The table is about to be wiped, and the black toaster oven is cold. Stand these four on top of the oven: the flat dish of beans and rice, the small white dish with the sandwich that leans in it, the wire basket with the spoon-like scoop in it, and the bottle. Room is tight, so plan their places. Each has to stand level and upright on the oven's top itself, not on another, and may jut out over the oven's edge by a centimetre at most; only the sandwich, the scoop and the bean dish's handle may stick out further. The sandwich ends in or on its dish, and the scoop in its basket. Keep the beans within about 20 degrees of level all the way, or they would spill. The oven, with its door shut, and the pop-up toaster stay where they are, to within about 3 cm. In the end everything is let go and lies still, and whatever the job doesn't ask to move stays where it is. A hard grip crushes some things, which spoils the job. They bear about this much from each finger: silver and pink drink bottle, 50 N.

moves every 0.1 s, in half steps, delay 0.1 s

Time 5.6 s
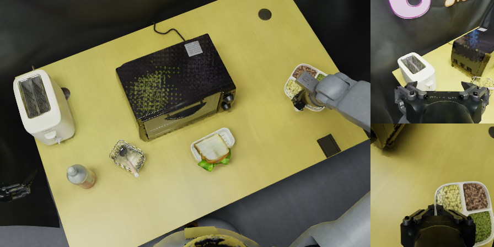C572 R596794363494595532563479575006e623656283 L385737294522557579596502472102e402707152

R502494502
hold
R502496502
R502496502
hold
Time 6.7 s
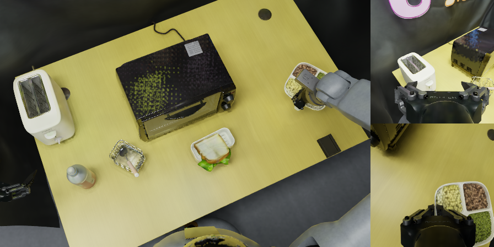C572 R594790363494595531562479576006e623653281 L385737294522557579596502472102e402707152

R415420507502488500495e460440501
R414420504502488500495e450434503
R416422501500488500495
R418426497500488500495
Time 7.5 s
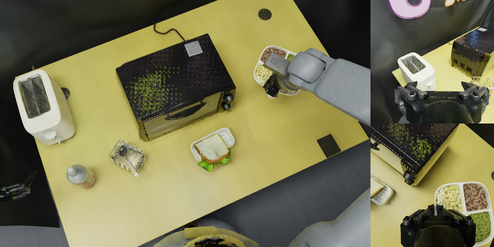C572 R559760362488595530547479586006e605632280 L385737294522557579596502472102e402707152

R416450499502480500495
R422460497500482500495e442466500
R432466500500484500495e436466502
R432470500502482498495
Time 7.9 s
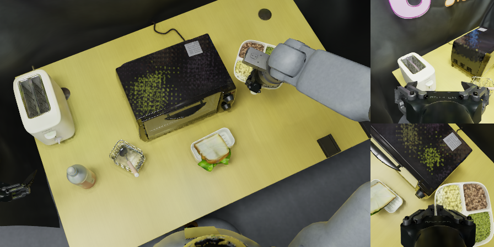C572 R543752361484595527535480591006e595625281 L385737294522557579596502472102e402707152

R430476499502480500495
R422478497502478500495
R424484497502476500495
R422492493500474500495
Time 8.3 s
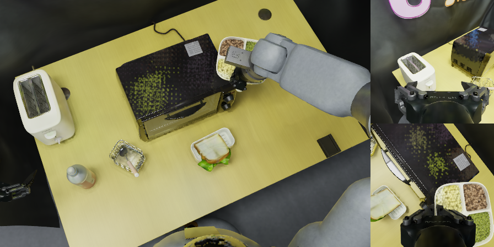C572 R529747360480595526522479595006e586622282 L385737294522557579596502472102e402707152

R422496493500476500495
R420500493500474502495
R420504493500472502495e486522529
R424506493500474500495e490528533
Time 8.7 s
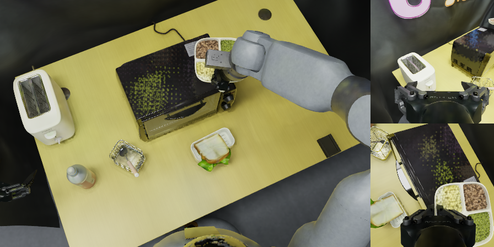C572 R515748358476595521503479598006e580624286 L385737294522557579596502472102e402707152

R420508491500474502495
R420512491502474502495
R424516491500474502495e482534535
R432520492500478500495e491544540
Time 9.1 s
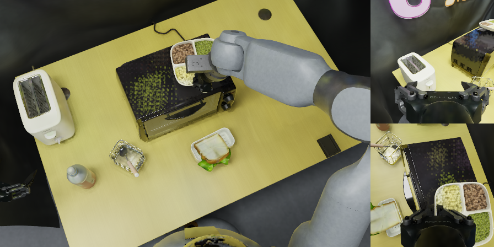C572 R501750356473595517485479597006e576629292 L385737294522557579596502472102e402707152

R440520494500482502495
R452520493500484502495
R470512496500492502495e503528522
R480514499500496502495e513534523
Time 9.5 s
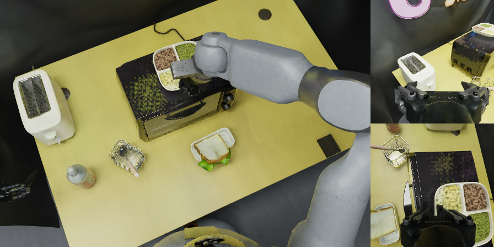C572 R493753355471595515476478595006e574634297 L385737294522557579596502472102e402707152

R482518499498496502495
R484520497
R484516499500496502495e505526516
R486512499e511528515
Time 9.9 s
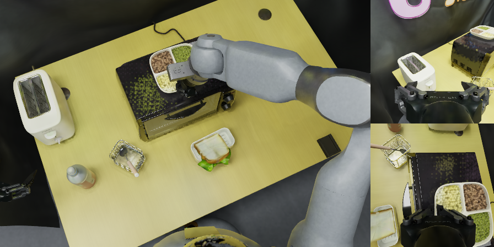C572 R491757355471595513474479594006e575639300 L385737294522557579596502472102e402707152

R490506497
R494506500
R496508502
R496512502
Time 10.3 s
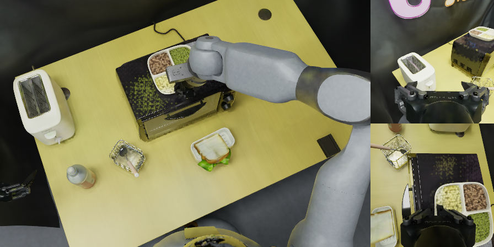C572 R490759355470595513473479594006e576642301 L385737294522557579596502472102e402707152

R496512502e511522511
R498508502e511520509
R494502498
R496500498
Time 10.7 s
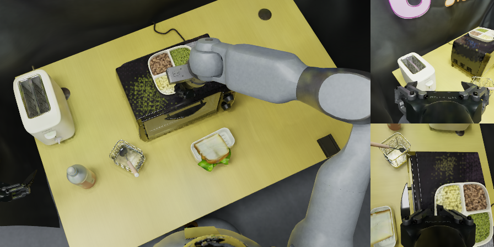C572 R490760355470595513473478594006e578644303 L385737294522557579596502472102e402707152

R496500498
R496500498
R496500498
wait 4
R500500500500500500519
R500500500500500500519
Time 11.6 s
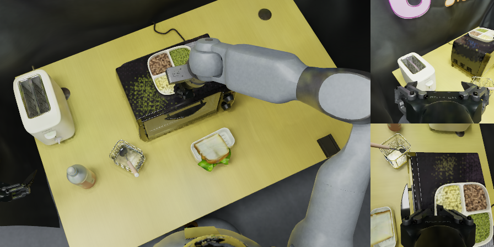C572 R489760355470594513473478594007e578644303 L385737294522557579596502472102e402707152

R500500500500500500516
R500500500500500498505
hold
hold
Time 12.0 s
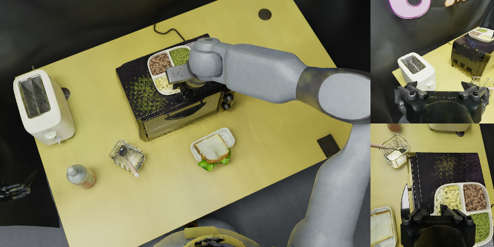C572 R489760355470595513473478594023e577644303 L385737294522557579596502472102e402707152

hold
R500482500
R500464498
R497434492500502504500
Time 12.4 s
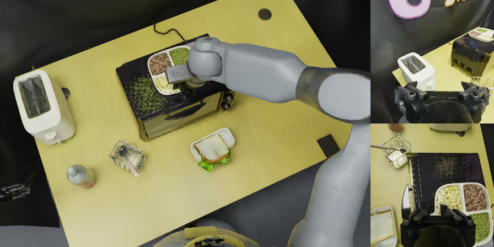C572 R489759355471595513473479594023e578643302 L385737294522557579596502472102e402707152

R495416484500502506500
R497428482502502506500
R495450480502504506500
R499472482
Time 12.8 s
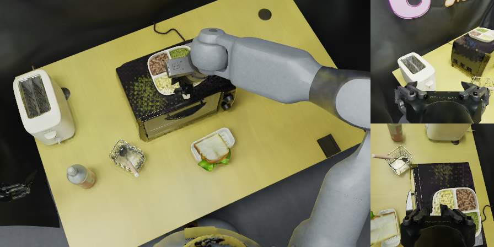C572 R488745352467594513476478594023e581637297 L385737294522557579596502472102e402707152

R499480488
R498490494
R498496496
hold
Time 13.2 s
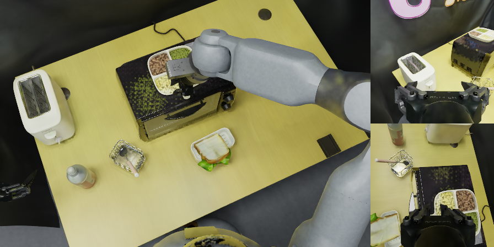C572 R488742350467593514477478595023e584636295 L385737294522557579596502472102e402707152

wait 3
R499506484498504506508
R498514468497508512508
R496526446497512518522
R495532430497514520518e547508487
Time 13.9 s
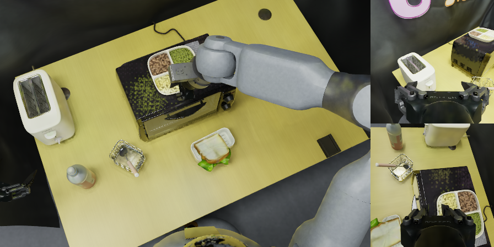C572 R487743347462591515483477596032e588637295 L385737294522557579596502472102e402707152

R495532430495510518512e535500484
R498534434497510516523
R496536436497514520520
R495540426495514520515
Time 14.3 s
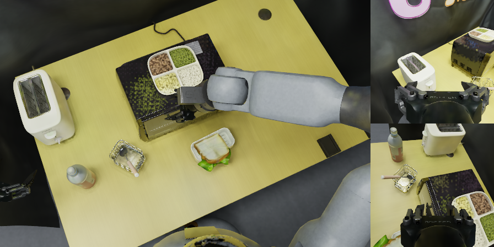C572 R485749333450584519497476597062e597640293 L385737294522557579596502472102e402707152

R491540427495514522524e534532502
R489542429496514524521e530540508
R496546434495512520515
R492550433493512520520
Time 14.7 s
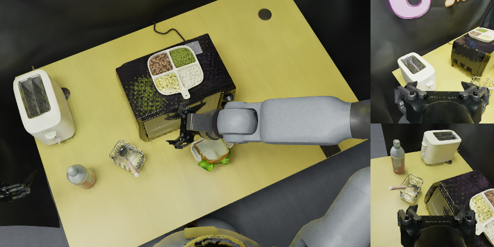C572 R483755323440576523510478597084e603647294 L385737294522557579596502472102e402707152

R488552439495516522516
R490552439495514520512
R488554441493512520500
R485558449495514522500
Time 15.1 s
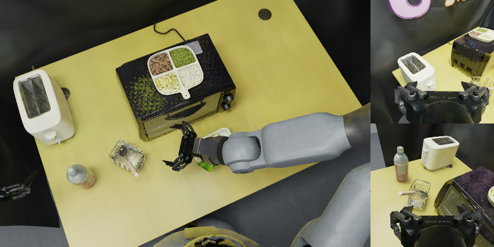C572 R480764312430565529524483595101e606662300 L385737294522557579596502472102e402707152

R487558451495514520500
R485564451493514520500
R481566457493514522500e476612527
R482570461493514518500
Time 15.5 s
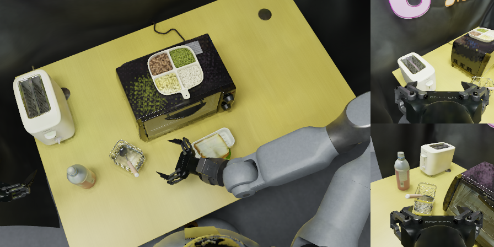C572 R476774304424554536537490593101e603679305 L385737294522557579596502472102e402707152

R491544477495508510500
R491536483497506508500
R489534491499508510500e451530521
R489542485497506508500e438524524
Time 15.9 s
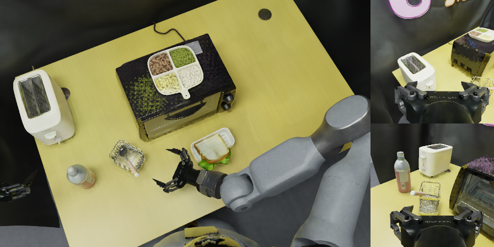C572 R473782301422548540544495590101e598693307 L385737294522557579596502472102e402707152

R491536487500504506500
R495528492500504506500
R497522492e457502513
R498516496498502502500e449490517
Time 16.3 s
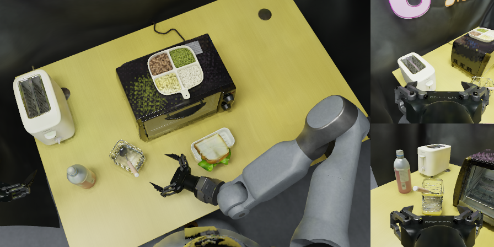C572 R472787299421545542546498589101e591697310 L385737294522557579596502472102e402707152

R496514496500502502500
R498516498
R496516494500502504500
R496514496e478516505
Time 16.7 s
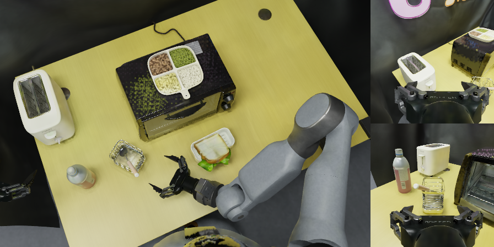C572 R471788299421544543548499588101e585698312 L385737294522557579596502472102e402707152

R498516496500502502500e478510505
R498508498
R500506498
R500504498
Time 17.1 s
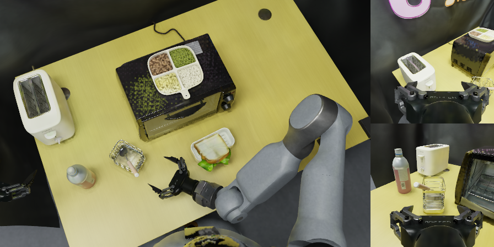C572 R470790299421543544548499587101e583699312 L385737294522557579596502472102e402707152

R500504498
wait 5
R486508507
R473514514
R452520527
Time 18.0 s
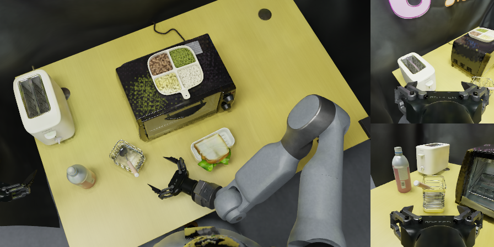C572 R469792299421543544548499587101e581700312 L385737294522557579596502472102e402707152

R442526532
R448522531
R450524529
R444528532
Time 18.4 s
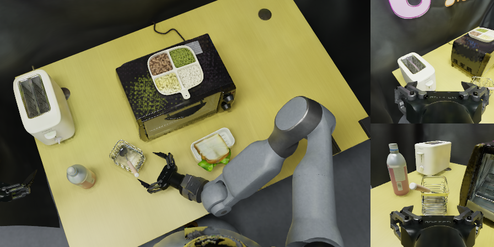C572 R458797305421543544548500588101e574705313 L385737294522557579596502472102e402707152

R458518525
R471512520
R473516516
R469514516
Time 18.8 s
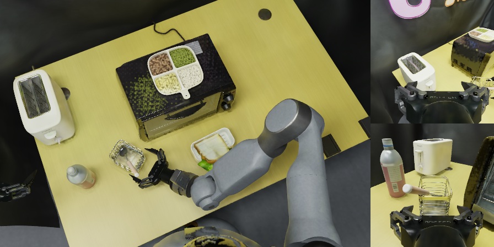C572 R451801309421543544548499588101e569708313 L385737294522557579596502472102e402707152

R473512516
R483506509500500500460
R494500504500500500460
R498498500498500500460
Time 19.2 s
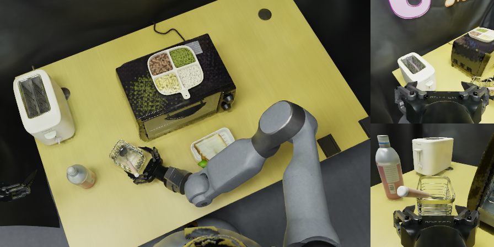C572 R448803311421543544548499588076e567709312 L385737294522557579596502472102e402707152

R498500500498500500460
R500500500500500500460
R500500500500500500460
R500482500
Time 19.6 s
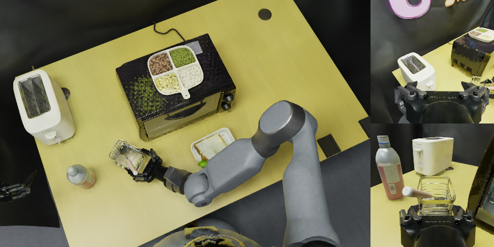C572 R448803311421543544548500588077e567709312 L385737294522557579596502472102e402707152

R500464500
R498450502
R498448504
R498460502
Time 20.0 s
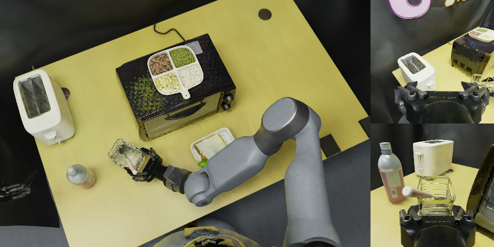C572 R448797311421544543548500588077e568705313 L385737294522557579596502472102e402707152

R498468502
R498482502
R498490504
R500496504
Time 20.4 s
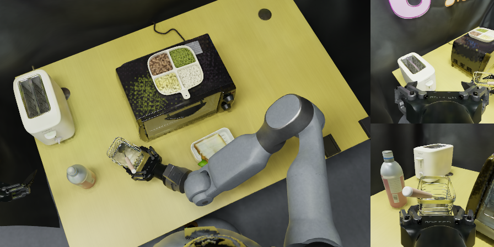C572 R448793311421543543548500588077e569702314 L385737294522557579596502472102e402707152

R500496504
R500496504
R500496502
R498496502
R498496502
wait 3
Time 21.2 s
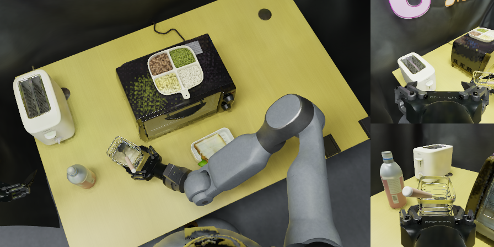C572 R448792311421543544548500588077e569701314 L385737294522557579596502472102e402707152

hold
R498482500
R496464498
R492430497
R490410495
R490390497
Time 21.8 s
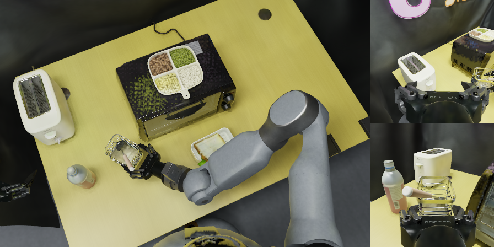C572 R447783311421544544549500587077e570696314 L385737294522557579596502472102e402707152

R494388498
R502386504502504502490e538448494
R505386508502506502490e545456493
R519392517500510500490
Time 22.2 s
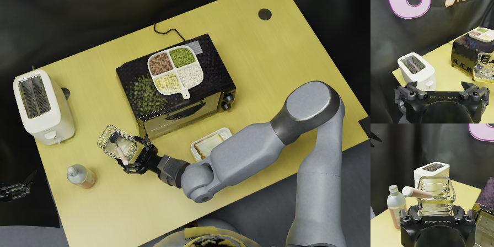C572 R447759312423544546551500586077e577682314 L385737294522557579596502472102e402707152

R530394530500514500490
R542420537502516502490
R546446539502516502490e551490485
R550466539500518500490e547500485
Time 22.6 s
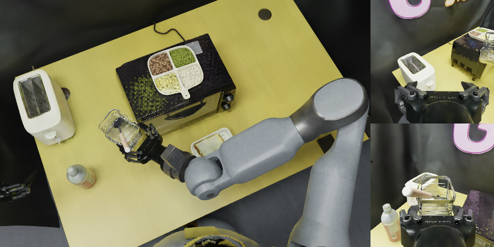C572 R455743319428543555560499580077e586675311 L385737294522557579596502472102e402707152

R551474541500518500490
R553484544500518500490
R557490546500518500490
R557490546500516500490
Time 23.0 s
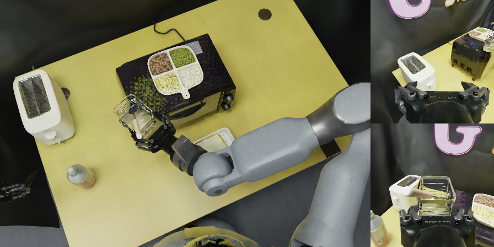C572 R465739328436543563570500571077e595674308 L385737294522557579596502472102e402707152

R559492546500516500490
R559494548500516498490
R559496546500516498490
R561494548500514500490
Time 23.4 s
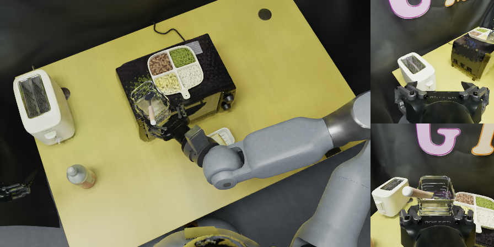C572 R475737336442543569577500564077e603673304 L385737294522557579596502472102e402707152

R561496546500512500490e550504471
R561496548500512498490
R559494548500512498490
R561494550500512500490
